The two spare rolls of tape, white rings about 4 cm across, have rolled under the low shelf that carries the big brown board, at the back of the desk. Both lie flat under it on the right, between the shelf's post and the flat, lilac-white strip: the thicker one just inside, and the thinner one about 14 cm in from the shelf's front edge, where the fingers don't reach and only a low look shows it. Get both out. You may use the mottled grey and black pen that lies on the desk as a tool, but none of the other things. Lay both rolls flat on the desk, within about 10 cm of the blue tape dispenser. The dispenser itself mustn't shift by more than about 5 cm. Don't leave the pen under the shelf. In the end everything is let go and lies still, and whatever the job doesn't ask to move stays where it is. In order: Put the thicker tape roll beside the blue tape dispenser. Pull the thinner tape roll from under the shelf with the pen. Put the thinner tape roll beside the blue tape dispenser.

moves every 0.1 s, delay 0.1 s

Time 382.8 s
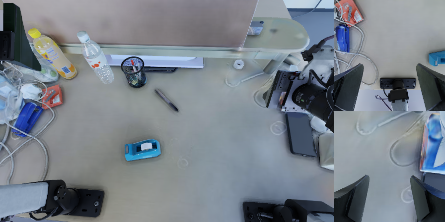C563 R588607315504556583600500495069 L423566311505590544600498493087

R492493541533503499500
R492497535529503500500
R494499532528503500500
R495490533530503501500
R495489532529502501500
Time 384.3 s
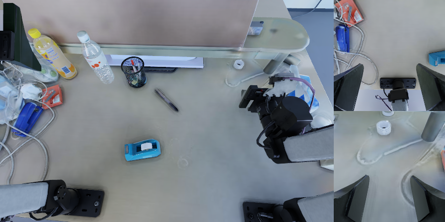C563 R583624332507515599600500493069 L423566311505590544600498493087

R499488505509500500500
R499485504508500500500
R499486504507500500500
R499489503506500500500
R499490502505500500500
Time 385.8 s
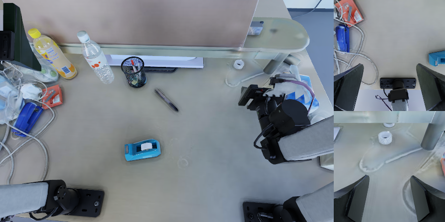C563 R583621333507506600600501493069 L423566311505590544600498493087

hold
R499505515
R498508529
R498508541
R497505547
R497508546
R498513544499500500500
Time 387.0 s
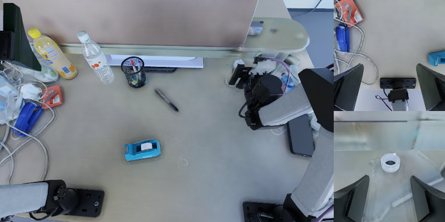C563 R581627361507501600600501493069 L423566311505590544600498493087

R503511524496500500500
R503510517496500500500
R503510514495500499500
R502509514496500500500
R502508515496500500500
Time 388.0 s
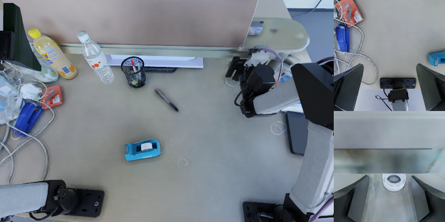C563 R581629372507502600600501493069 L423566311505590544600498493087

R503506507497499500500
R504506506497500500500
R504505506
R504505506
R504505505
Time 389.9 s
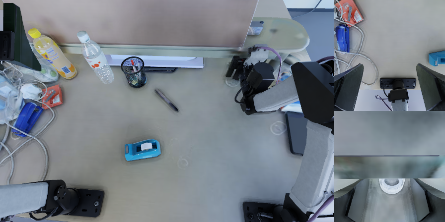C563 R582631374507506600600501493069 L423566311505590544600498493087

R500498500500500500460
R499498500500500500460
R500498500500500500462
R500498500500500500462
R500498500500500500462
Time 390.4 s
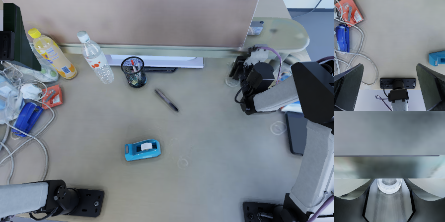C563 R582631374507506600600501493039 L423566311505590544600498493087

R499495486
R498491471498500500490
R497489463
R496485459497499500490
R493481459499498500490
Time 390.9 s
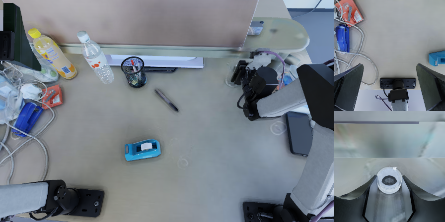C563 R582631366507509599600500493039 L423566311505590544600498493087

R491480466
R483478469501493500490
R476478471501488500490
R467479470501481500490
R460481473501477499490
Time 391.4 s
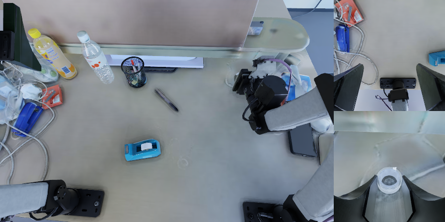C563 R579629353503513599600500497039 L423566311505590544600498493087

R455486474500473498490
R452490473498471497490
R451491472498470497490
R450490472498469497490
R450492470498469498490
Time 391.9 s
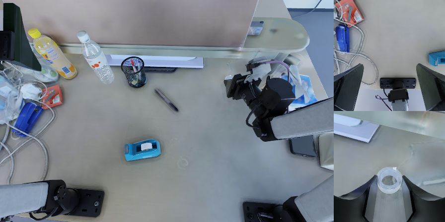C563 R563623345470514594595500530039 L423566311505590544600498493087

R450494469497469497490
R451495467496469497490
R451495467496469497490
R452493468497469498490
R452491470498469498490
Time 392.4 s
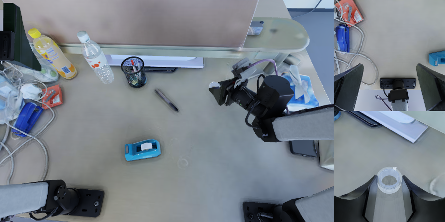C563 R545622335439518577579501562039 L423566311505590544600498493087

R453488472499469498490
R453486471500469498490
R454486470500469499490
R454488469499469499490
R468490476499478499490
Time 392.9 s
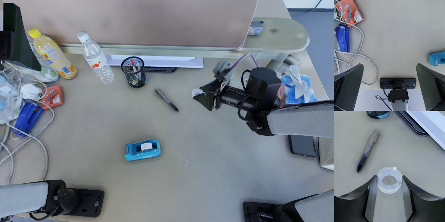C563 R527620327416521550551502586039 L423566311505590544600498493087

R468494475499479499490
R466498473498478499490
R470498477499480500490
R467502477499480500490
R466510476497479500490
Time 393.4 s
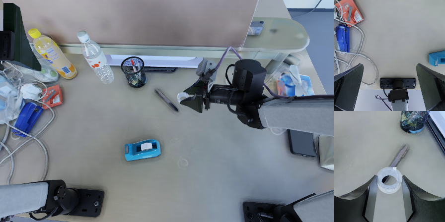C563 R514615320406520527528500596039 L423566311505590544600498493087

R466514475496480499490
R463513474496480500490
R463513474497480500490
R463513475497480501490
R462514475497480501490
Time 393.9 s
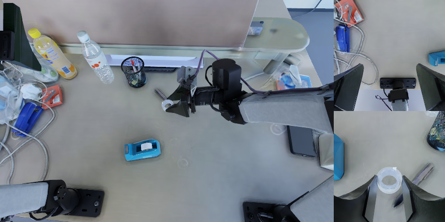C563 R500618313402520504505501600039 L423566311505590544600498493087

R462515474497480501490
R464514475497481501490
R470517478497486500490
R477519482497490499490
R483520486497494499490
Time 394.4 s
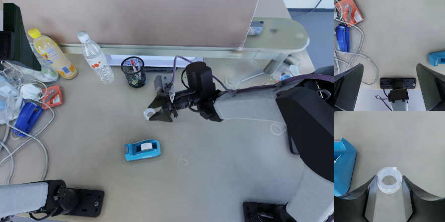C563 R486621307403517485485501599039 L423566311505590544600498493087

R485517490498496500490
R487514493499497500490
R489508496
R492506498
R494508499
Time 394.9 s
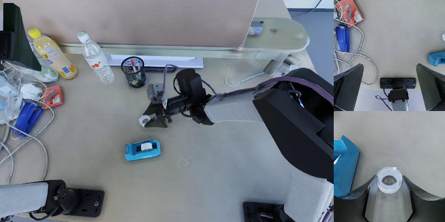C563 R481627303404518479480503598039 L423566311505590544600498493087

R495511499
R495514499
R495513498
R495510499
R495506499
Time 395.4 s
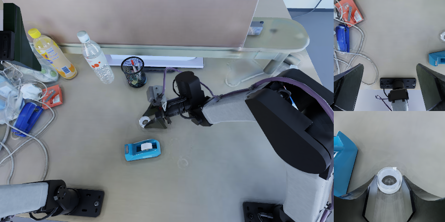C563 R480630303404518479479503598039 L423566311505590544600498493087

R496504499
R496504499
R496504499
R496504499
R497504499
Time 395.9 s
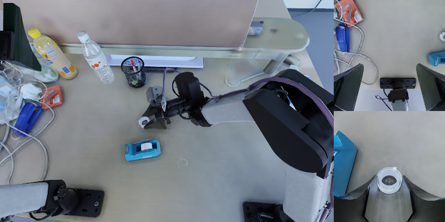C563 R480631303404518479479502598039 L423566311505590544600498493087

R499503500
hold
hold
hold
R500501500500500500518
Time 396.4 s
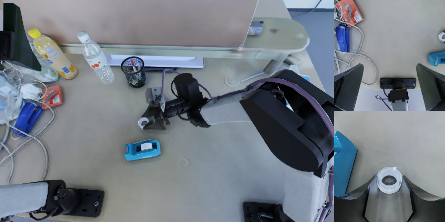C563 R479631303404518479479503598039 L423566311505590544600498493087

R500501500500500500518
R500501500500500500517
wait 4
R500483500
R500467500
R505460502500504500500
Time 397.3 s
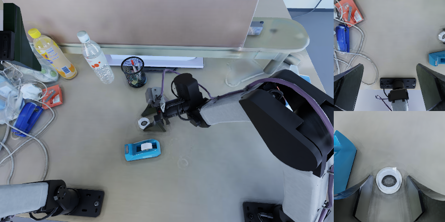C563 R479631303404518479479503598056 L423566311505590544600498493087

R510453503500508501500
R517460506501515502486
R526476506499520501486
R530489509499525501491
R532489516501528502500
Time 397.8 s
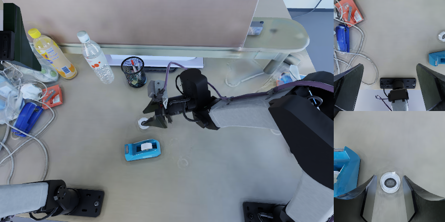C563 R482623303402518490491504600043 L423566311505590544600498493087

R532482521504529504500
R531476524506530505500
R531474524507530506500
R532476524507531506500
R533478524507531506500
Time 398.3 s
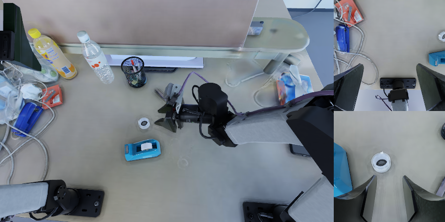C563 R493624306404520522523505597043 L423566311505590544600498493087

R534478524507531505500
R535477523507532505500
R535475522507531506500
R527476517507524506500
R525478516507522505500
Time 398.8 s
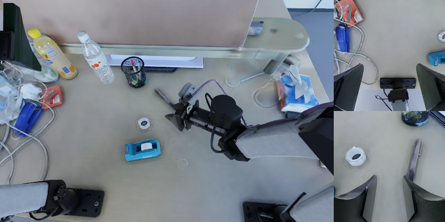C563 R505624313418519554555503583043 L423566311505590544600498493087

R523479513506520505500
R522480510506518504500
R517479507506514504500
R513482505506510504500
R510486502505507504500
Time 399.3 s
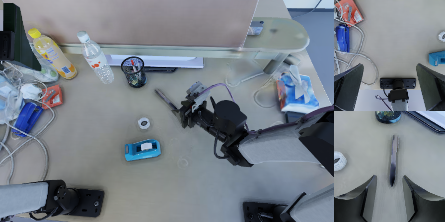C563 R511624317430517569570502571043 L423566311505590544600498493087

R508489501505506504500
R508494500504505503500
R507499499503504503500
R508504498502504502500
R507503498501503501500
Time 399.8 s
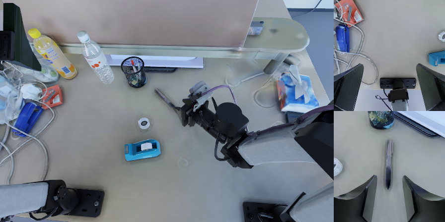C563 R512623318433513573574501567043 L423566311505590544600498493087

R506498498502503501500
R505495498502502501500
R505496497
R505497497
R504496498
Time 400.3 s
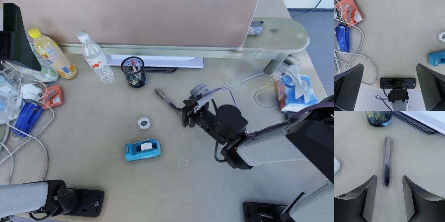C563 R513624318434513574575501566043 L423566311505590544600498493087

R502495499
R501494500
R500495500
R500495500
R500495500
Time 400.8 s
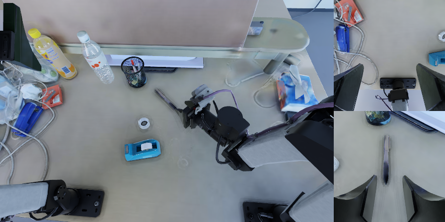C563 R514624317435513575576501565043 L423566311505590544600498493087

R500495500
R499496500
R499497500
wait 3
R494505505
R488510508500499500500
R484513511
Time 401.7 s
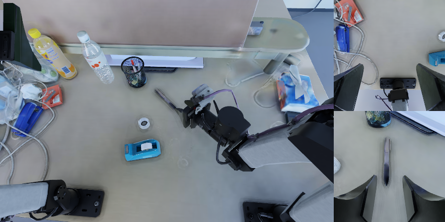C563 R514623317435511575575501566043 L423566311505590544600498493087

R487514511
R491516509
R493516508
R492516508
R492516507
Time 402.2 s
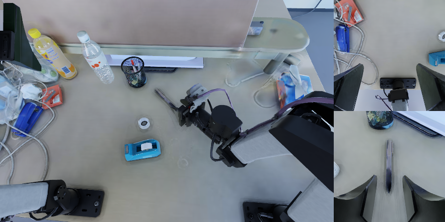C563 R510626320434511574575501566043 L423566311505590544600498493087

R494515506
R495515506
R496518506
R496517505
R496514505
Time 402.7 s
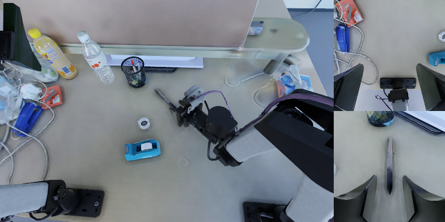C563 R509629321434511574575501566043 L423566311505590544600498493087

R497510504
R497508504
R497510504
R497510503
R498510502
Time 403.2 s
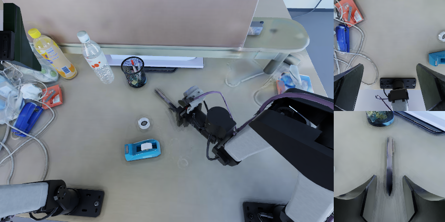C563 R509630321434510574575501566043 L423566311505590544600498493087

R499506501
R500502501
hold
hold
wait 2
R500501500500499500460
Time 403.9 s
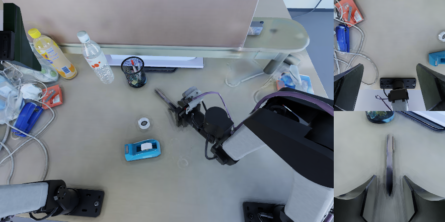C563 R508631322434511574575501566043 L423566311505590544600498493087

R500501500500499500460
R500501500500499500477
R500500500500499500490
R500500500500499500490
R500500500500500500490
R500485500
R500469500
R503459500500500498490
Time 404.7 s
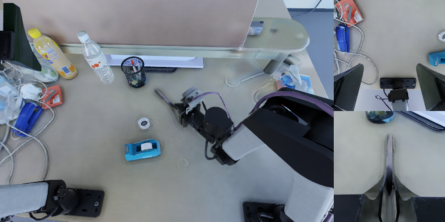C563 R508631322434511574575501566011 L423566311505590544600498493087

R506452500501500496490
R517468498502502489490
R527489497501503482490
R538506498501505474490
R547514497502507470490
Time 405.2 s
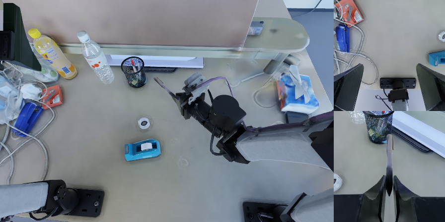C563 R510614322435509575575494566011 L423566311505590544600498493087

R551516496503508468490
R553516496504508467490
R554514496504508467490
R555513496505508467490
R555511496505508467490
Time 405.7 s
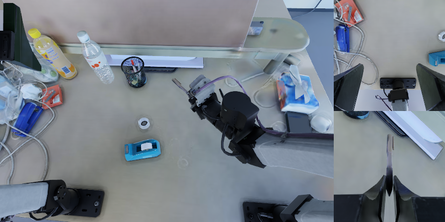C563 R525616323446523581574467559011 L423566311505590544600498493087

R554511495505508467490
R554510495505508467490
R555509495505508467490
R555508495506508467490
R555506495506508468490
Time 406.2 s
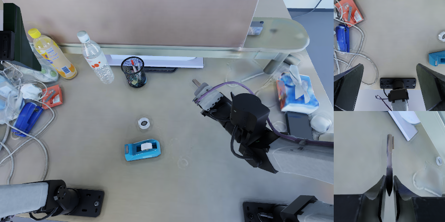C563 R541619323462532587562439550012 L423566311505590544600498493087

R554505494506508468490
R553501495507507468490
R552497496508507469490
R551493498510507470490
R550492499511507470490
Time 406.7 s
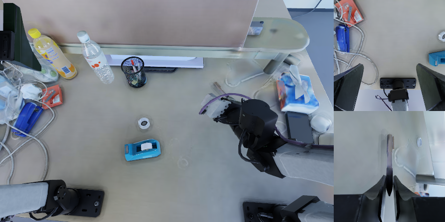C563 R558623322481538591540419542012 L423566311505590544600498493087

R549493499510507470490
R548497499509507469490
R547495499509507470490
R537495508508505476490
R527494518508504482490
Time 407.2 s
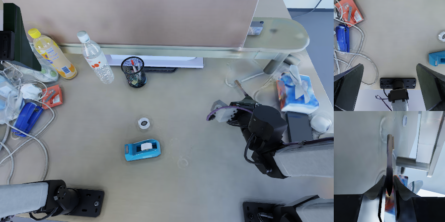C563 R575625323499533594514407533012 L423566311505590544600498493087

R516493529508502489490
R508492538508500493490
R505490542507499496490
R504491542506499497490
R503492539504499497490
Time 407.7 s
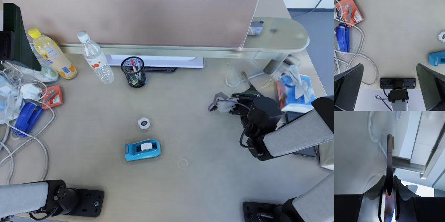C563 R581626336506527596505404527012 L423566311505590544600498493087

R502495533502498497490
R502498526500498497490
R502503515497498496490
R502508512495499496490
R502510510495499496490
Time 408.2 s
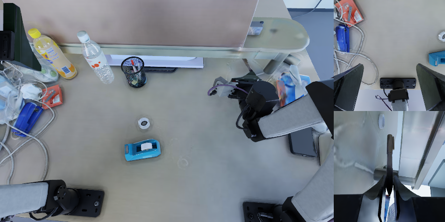C563 R582621349506519598505402519012 L423566311505590544600498493087

R503510511495499497490
R504510509495499497490
R504509508495499497490
R503508508495499497490
R502509508495499496490
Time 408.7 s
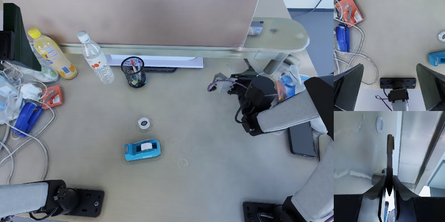C563 R582621353506518598505402518012 L423566311505590544600498493087

R502509507495499496490
R503510504495499496490
R503510501494500497490
R503510500494500497490
R503509500495500497490
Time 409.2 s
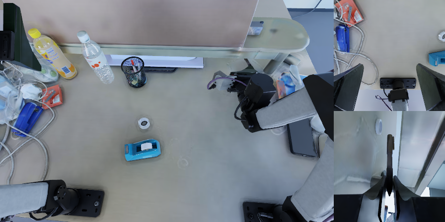C563 R582621356506519598505402518012 L423566311505590544600498493087

R503508499495499497490
R502508499496499497490
R502507499496500498490
R501504499497500498490
R500503500
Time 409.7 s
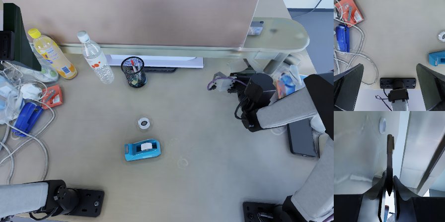C563 R583623356506522597503402522012 L423566311505590544600498493087

hold
R500498501
R500497500
R500498500
R500498500
R500498500
R500498500
R500498500
R500498500
R502501511502500500490
R503504521
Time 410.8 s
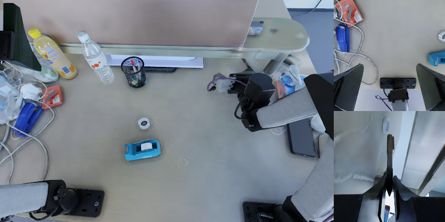C563 R583624356506523597502403523012 L423566311505590544600498493087

R503506521
R503508519
R501507516497499500490
R501506517496499500490
R501508512495499500490
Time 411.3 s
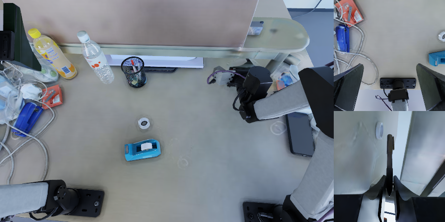C563 R584622364506520598502402520012 L423566311505590544600498493087

R501514508492499500490
R500517507490499500490
R500516508489499500490
R500514506491499501490
R501515505491499501490
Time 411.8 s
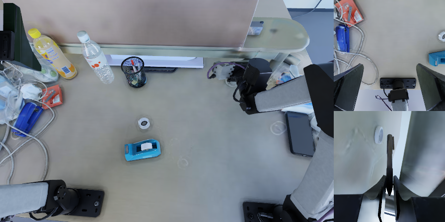C563 R584623369506525597502403525012 L423566311505590544600498493087

R501514505492500501490
R500512506492500501490
R500511504494500501490
R500512500495500501490
R500510499497500502490
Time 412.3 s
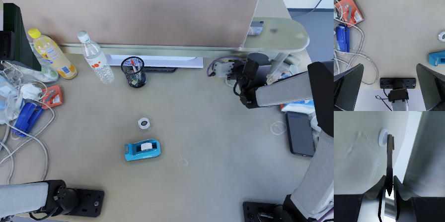C563 R584624371506531595501405531012 L423566311505590544600498493087

R500509499497500502490
R500508499
R500508499
R501507500
R500505500
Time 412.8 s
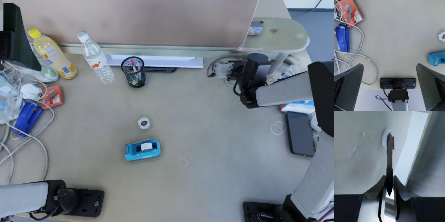C563 R584626371506533594502406533012 L423566311505590544600498493087

R500504500
R500504499
R500504499
R500504499
R500504499
